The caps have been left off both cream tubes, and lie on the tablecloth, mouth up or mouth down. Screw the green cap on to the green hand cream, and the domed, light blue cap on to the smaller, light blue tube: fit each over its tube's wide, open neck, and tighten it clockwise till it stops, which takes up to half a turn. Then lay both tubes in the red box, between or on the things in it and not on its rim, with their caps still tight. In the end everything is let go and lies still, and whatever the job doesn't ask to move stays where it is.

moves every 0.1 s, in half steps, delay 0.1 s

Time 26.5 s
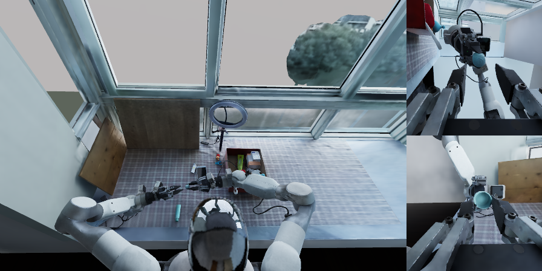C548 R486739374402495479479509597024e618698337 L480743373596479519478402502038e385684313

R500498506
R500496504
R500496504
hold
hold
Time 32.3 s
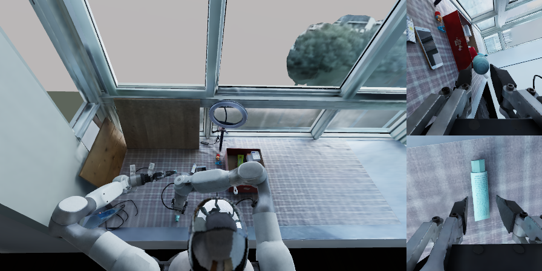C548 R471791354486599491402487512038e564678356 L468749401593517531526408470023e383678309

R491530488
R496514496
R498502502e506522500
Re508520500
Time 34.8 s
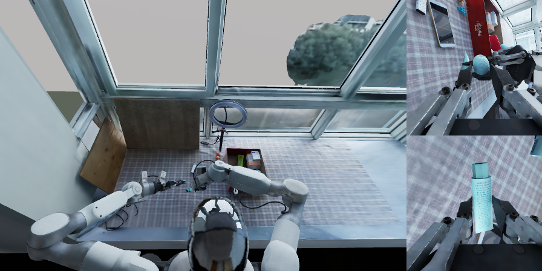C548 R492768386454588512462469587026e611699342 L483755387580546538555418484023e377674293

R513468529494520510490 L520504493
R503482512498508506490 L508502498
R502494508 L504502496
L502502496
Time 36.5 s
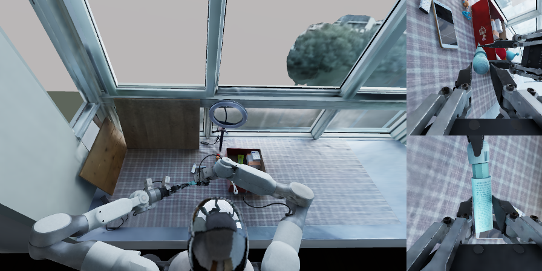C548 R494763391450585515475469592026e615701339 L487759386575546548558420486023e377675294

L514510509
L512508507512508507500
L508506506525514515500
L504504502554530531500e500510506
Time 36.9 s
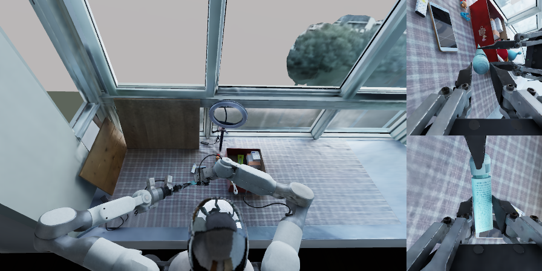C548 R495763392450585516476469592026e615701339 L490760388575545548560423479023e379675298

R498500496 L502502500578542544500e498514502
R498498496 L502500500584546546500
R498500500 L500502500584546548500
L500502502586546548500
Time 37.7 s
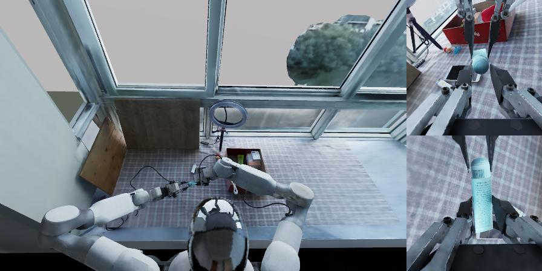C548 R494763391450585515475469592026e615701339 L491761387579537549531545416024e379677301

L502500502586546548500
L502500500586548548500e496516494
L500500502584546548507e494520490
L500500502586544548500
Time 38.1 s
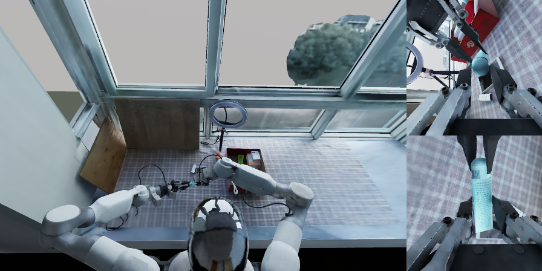C548 R494763391450585515475469592026e615701339 L491761386582536544481591462024e380678301

L500500502586544548500
L500500502584546548500
L500500504586546548500e498508494
L500498504586546548500e495510488
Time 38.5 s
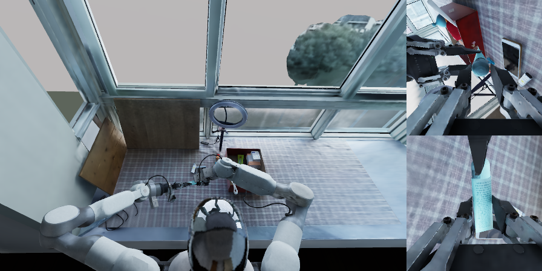C548 R494763391450585516476469592026e615701339 L491762387583539539447578534024e379678301

L500496502586544546500
L502494502549524526500
L502494502510504506500
L502494502
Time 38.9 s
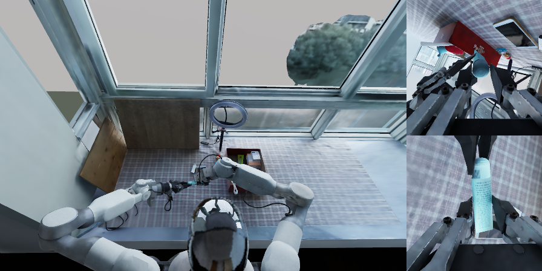C548 R494763392450585516476469592026e615701339 L490762387582543538445539574023e379679299

L502494502
L502494502
L502494502
L502496502
L502496502
L502496502
L502496502
L502496502
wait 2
R502500500 L496494498502502498519
R504500500 L492492494502502498519
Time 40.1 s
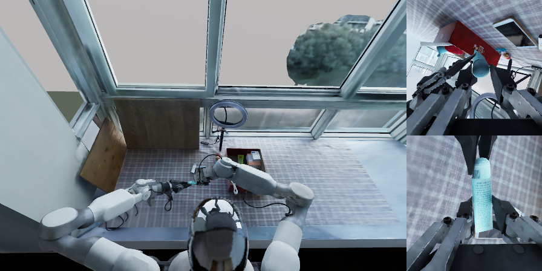C548 R494763391450585516476469592026e615701339 L490761387582542538446538575026e378679298

R527492517502498498490 L471490485500500502514
R550484534506494496490 L455490474496498502505
R585480566514490489490 L444484469
R606482579517486483490e529452485 L442484467
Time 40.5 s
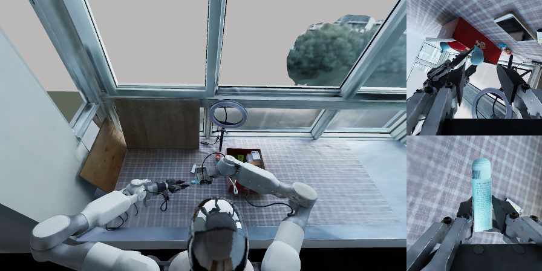C548 R501762394451586515470468590025e618698338 L485756384583541538446538575042e376680290

R618486588519486481490 L453488472
R620490588519482479490 L465492478
R622496588517482479490 L479500485
R622496588517482479490 L490506494
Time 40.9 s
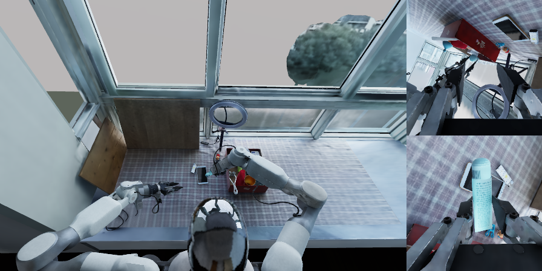C548 R524761409461590519452462579025e623690335 L477752380583541538446538575042e374683278

R622498588517482479490 L494512494
R622498588517482479490e504502496 L494512494
R622502588515482479490e498508502 L494512496
R618506586513482479490 L496512496
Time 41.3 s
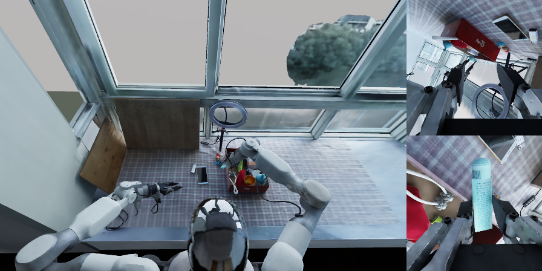C548 R548762425472593525433463565025e624688334 L476752380583541538446538575042e374683277

R598522581509486484490 L496512496
R578536576507490488490 L496510496
R543564562504496494490 L496508498
R514584547 L498506500
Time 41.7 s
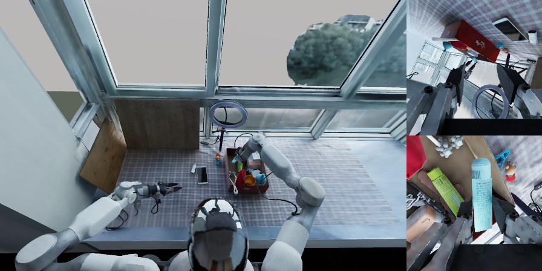C548 R566768440480594528423467554025e620690337 L476753379583542538446538575042e374683277

R492592536 L498504500
R488590533e451552524
R489570525e461544518
R491550518
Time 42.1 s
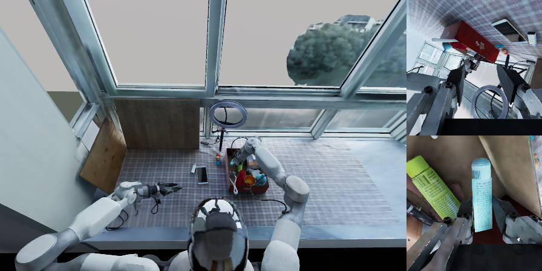C548 R564787447480594528422468554025e611698343 L476753379582542538446539575042e374683277

R497522516
R498510510
R500502506
R500500504
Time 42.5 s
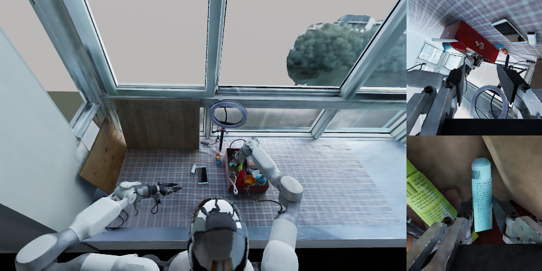C548 R563792448480594528423468555025e607701344 L476753379582542538446539575042e374683277

R500498504
R500496504
R500496504
R500496504
R500498504
R498498504
hold
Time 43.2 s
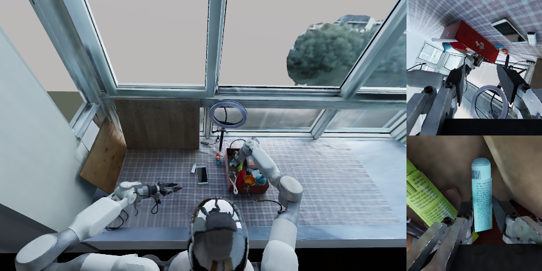C548 R563792449480594528423467555025e607701344 L476753379582542538446539575042e374683277

hold
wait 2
R500496500502500498514
R500496498502500498512
R506478492500500500510
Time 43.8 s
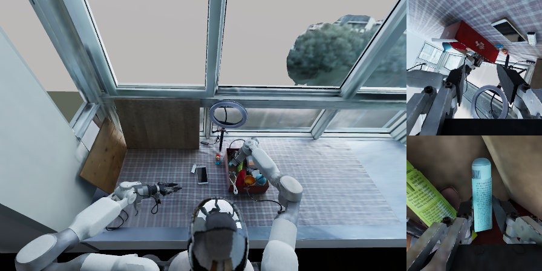C548 R563792449481594529423467555030e607701344 L476753379582542538446539575042e374683277

R513462485
R519428479
R517408471
R519398471
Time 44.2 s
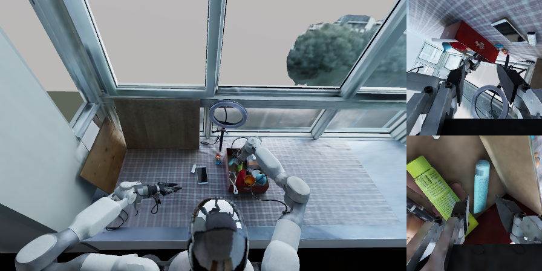C548 R566782445481594528423468555036e613697341 L476753379582542538446539575042e374683277

R517402469
R511428477
R507452486
R504480490
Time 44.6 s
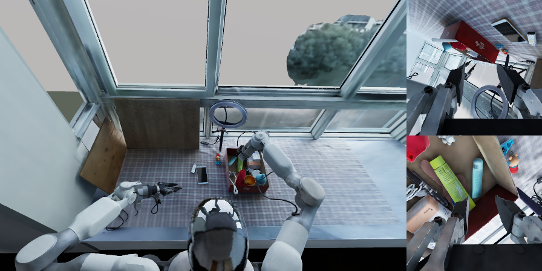C548 R569764441481594529423467555036e621690337 L476753379582542538446539575042e374683277

R504494496
hold
hold
hold
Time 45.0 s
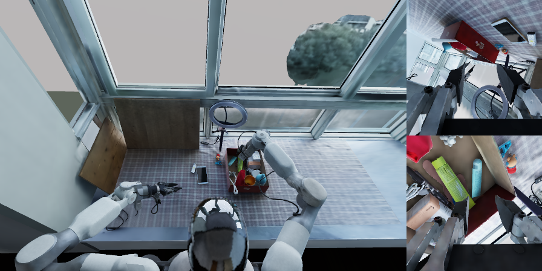C548 R569763440481594529423467554036e622689336 L476753379582542538446539575042e374683277

hold
hold
hold
hold
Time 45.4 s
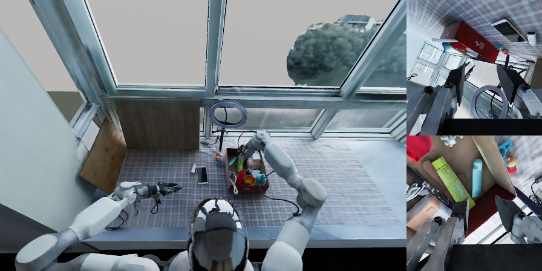C548 R569763440481594529423467555036e622689336 L476753379582542538446539575042e374683277

hold
hold
hold
hold
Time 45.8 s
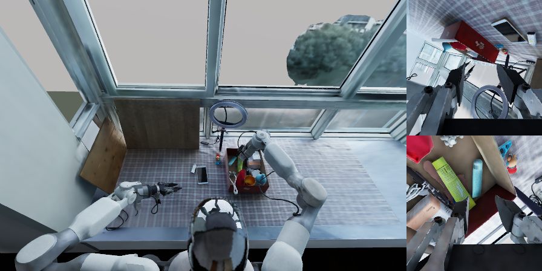C548 R569763440481594529423467555036e622689336 L476753379582542538446539575042e374683277

hold
hold
hold
hold
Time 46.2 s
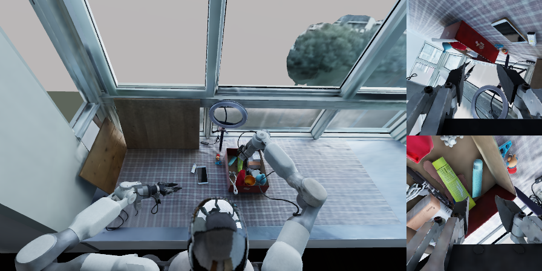C548 R569763440481594529423467555036e622689336 L476753379582542538446539575042e374683277

done
